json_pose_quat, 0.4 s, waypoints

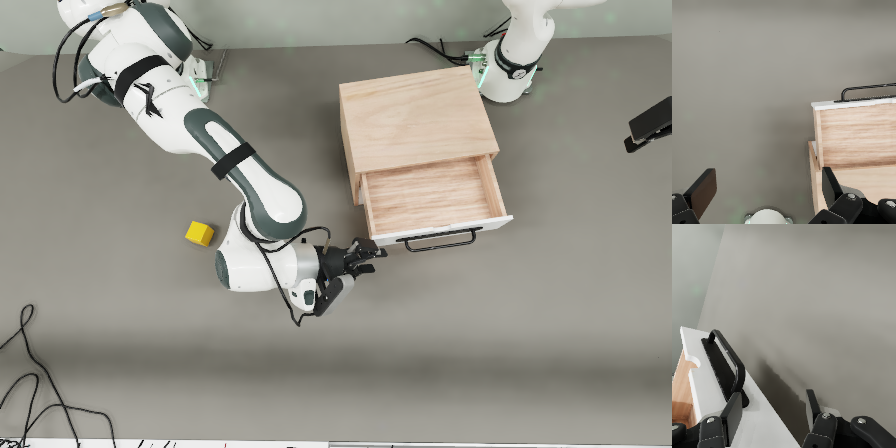R 609 96 148, -17 82 -55, 42 -45 -79, 57. L 524 478 486, -8 2 -100, 5 -100 -3, 89. Camera 797 34 930, -34 -4 -94, 0 100 -4
{"right": {"position": [0.609, 0.096, 0.148], "rotation": [0.472, -0.850, -0.232, -0.028], "gripper": 0.057}, "left": {"position": [0.524, 0.478, 0.486], "rotation": [0.012, -0.999, -0.026, 0.038], "gripper": 0.089}}

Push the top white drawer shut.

{"right": {"position": [0.510, 0.111, 0.128], "rotation": [0.505, -0.811, -0.280, 0.092]}}
